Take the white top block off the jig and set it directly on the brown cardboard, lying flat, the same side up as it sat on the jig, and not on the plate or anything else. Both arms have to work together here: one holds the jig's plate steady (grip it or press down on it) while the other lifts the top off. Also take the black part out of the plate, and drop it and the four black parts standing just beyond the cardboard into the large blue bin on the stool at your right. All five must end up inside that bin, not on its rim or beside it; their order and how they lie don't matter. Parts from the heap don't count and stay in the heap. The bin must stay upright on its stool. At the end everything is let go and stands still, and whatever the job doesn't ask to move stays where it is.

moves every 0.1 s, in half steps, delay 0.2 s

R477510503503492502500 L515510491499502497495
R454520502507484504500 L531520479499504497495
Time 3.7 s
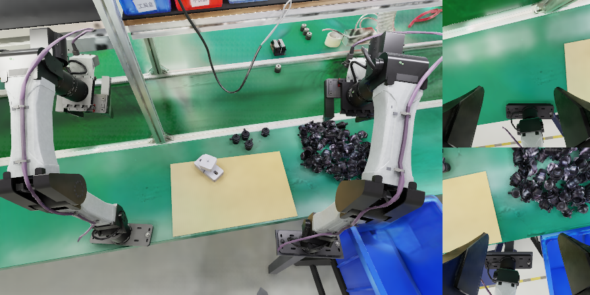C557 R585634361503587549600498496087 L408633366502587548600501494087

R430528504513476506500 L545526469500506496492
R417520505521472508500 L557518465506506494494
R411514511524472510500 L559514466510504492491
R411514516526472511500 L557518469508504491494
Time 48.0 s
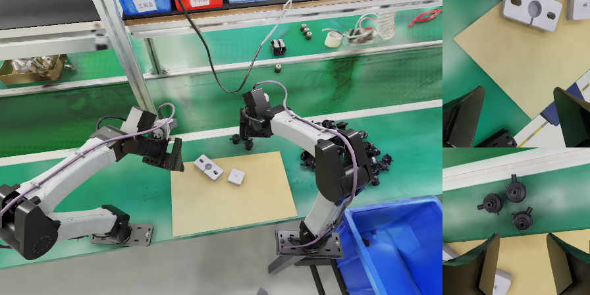C557 R528687388495579561600507500058 L459678347549582530584465457086

R499500506
R498496503
hold
hold
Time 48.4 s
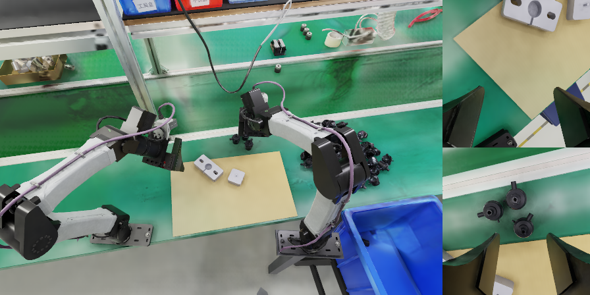C557 R527687390496578563600507498058 L459678347549582530584465457086

R500500496
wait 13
R500522493492500498500
R499540486486500496500
R499564486483498494500
R500580488479500492500
R501582491479500492500
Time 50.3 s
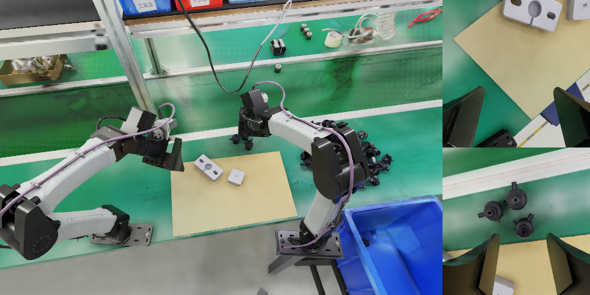C557 R527688389496579561600506498058 L459678347549582530584465457086

R500574493483500494500
R499558494486500496500
R498550496489500498500
R497546498491500499500
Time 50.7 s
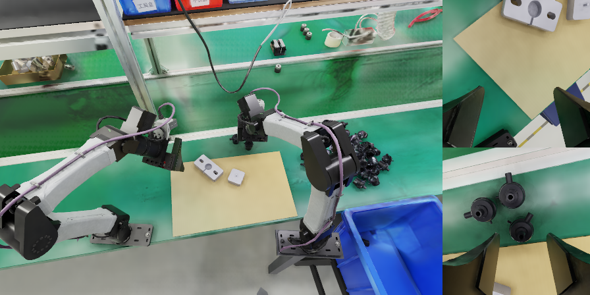C557 R528698388500584555600502498058 L459678347549582530584465457086

R496538500493500500500
R497538501494500499500
R497538501494500499500
R497536501
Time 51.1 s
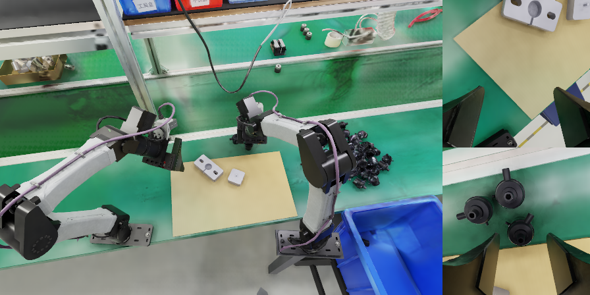C557 R528701387500585553600501498059 L459678347549582530584465457086

R497536501496500500460
R496536502497500501460
R497534501496500500468
R498534499496500500479
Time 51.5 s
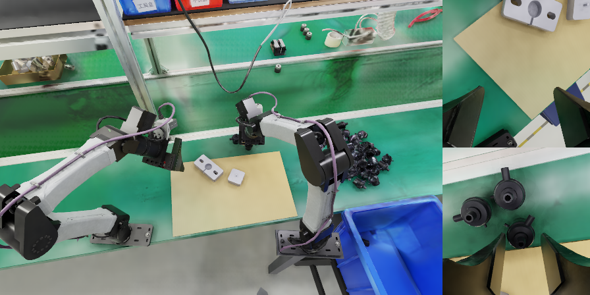C557 R527702388501585552600501498033 L459678347549582530584465457086

R500534496494500499479
R500534496494500499479
R500534496494500499490
R500534496494500499490
R501534494494500499490
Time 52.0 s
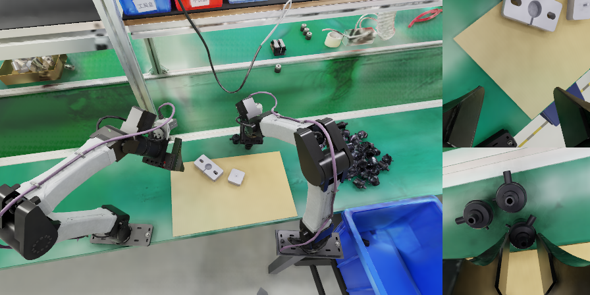C557 R527702389500585553600501498033 L459678347549582530584465457086

R504534490492500498490
R505534489492500498490
R506532487490500496490
R506530487490500496490
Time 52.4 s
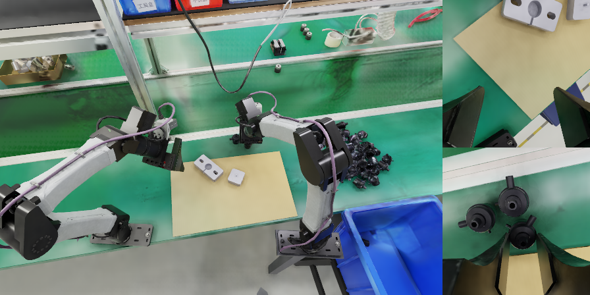C557 R526703390500584554600502498033 L459678347549582530584465457086

R506504487496500500490
R507478488501502503490
R508436486510502506490
R509394485519502511490
R527378472518506513490
R539368470519508514490
R558398458513512510490
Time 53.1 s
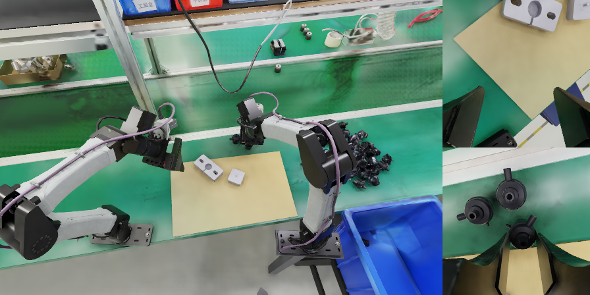C557 R527697387498583556600504498033 L459678347549582530584465457086

R572434448503514507490
R579456440498514503490
R577460439496514502490
R574456440498512503490
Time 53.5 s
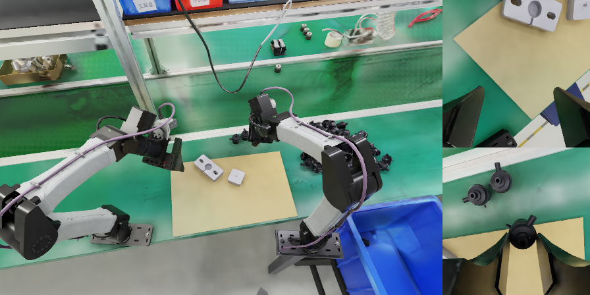C557 R536688380498581558599507493033 L459678347549582530584465457086

R573454442500512504490
R575458438501512503490
R575464436499512502490
R573468434499510502490
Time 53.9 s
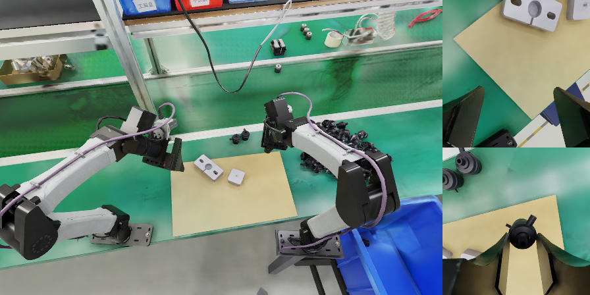C557 R547686372502583556598508485033 L459678347549582530584465457086

R572470436497508501490
R573472434497506501490
R573474434498506499490
R573476434498506499490
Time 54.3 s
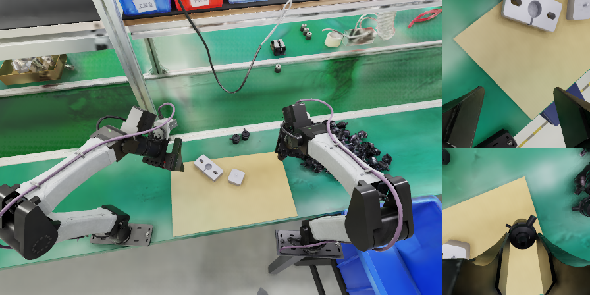C557 R559685363505585553597508476033 L459678347549582530584465457086

R570478435498504499490
R572478436496504500490
R570480435496502500490
R569482437496500500490
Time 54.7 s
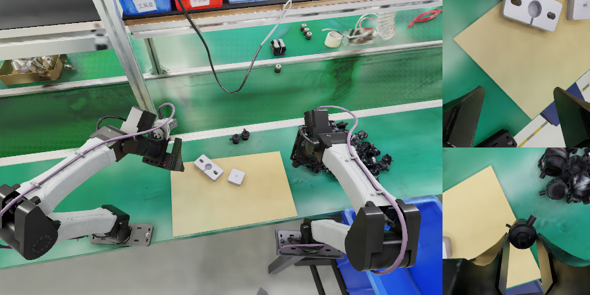C557 R571684355509586550595508468033 L459678347549582530584465457086

R566484438497500498490
R564484438497498498490
R564484438497498498490
R564482438498498499490
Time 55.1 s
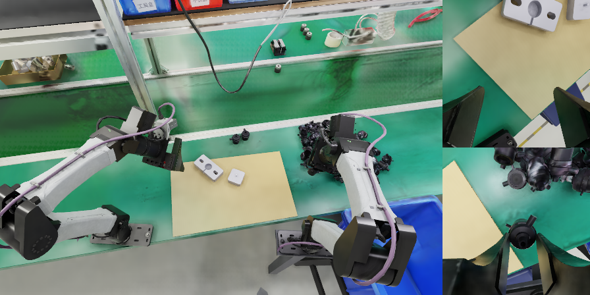C557 R584684347512588545592507461033 L459678347549582530584465457086

R561482439498496499490
R558482439498496499490
R556480443499494497490
R555478445499494497490
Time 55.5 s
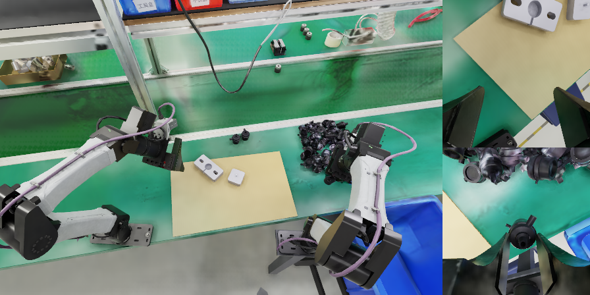C557 R596685338514591540588507454033 L459678347549582530584465457086

R557476448499494497490
R559470449500494496490
R563466452501496494490
R562466449501496491490
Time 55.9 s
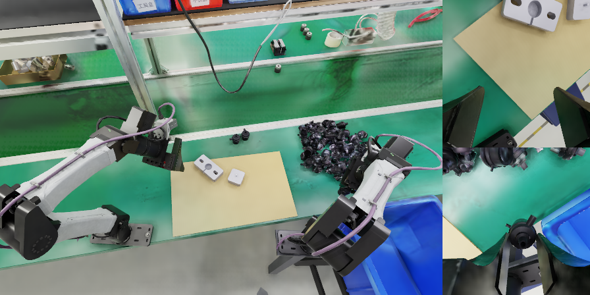C557 R607686328514593535585507449033 L459678347549582530584465457086

R560468448500496493490
R558468444500496493490
R558466444500496493490
R556466443500496493490
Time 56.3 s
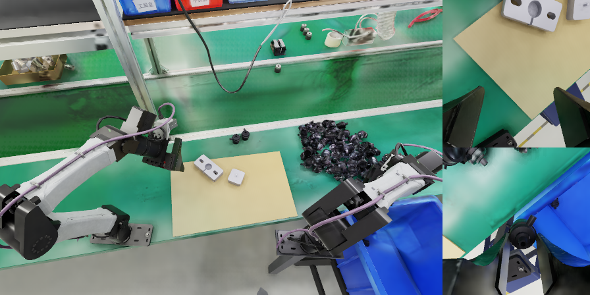C557 R618686319516593532583505444033 L459678347549582530584465457086

R552468445498496492490
R536468464500494493490
R529468468500494493490
R527466472501496491490
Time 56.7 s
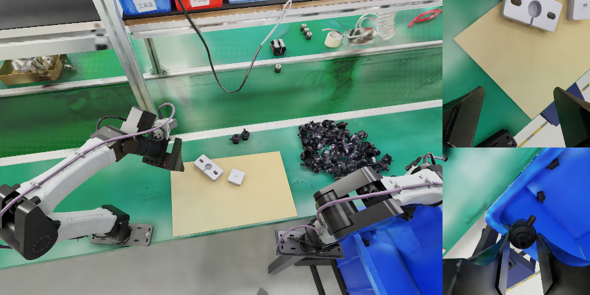C557 R627686310517594528580503440033 L459678347549582530584465457086

R526468469502498492490
R524468472501498494490
R518468483501496494490
R513466487501496494490
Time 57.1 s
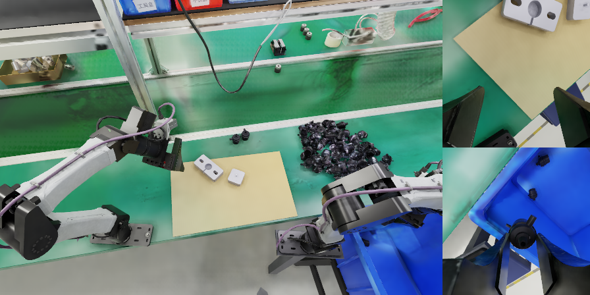C557 R631686305518595527580502439033 L459678347549582530584465457086

R510466487502496492490
R511466486501498494490
R511468486501498494490
R511468486501498494490
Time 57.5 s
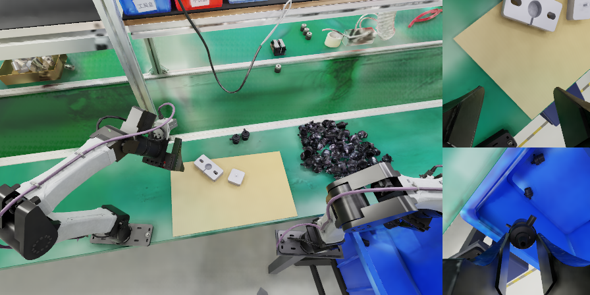C557 R633686303518595526579502439033 L459678347549582530584465457086

R508468486501498494490
R508468491501498494535
R503468495501498494535
R501468498501498494529
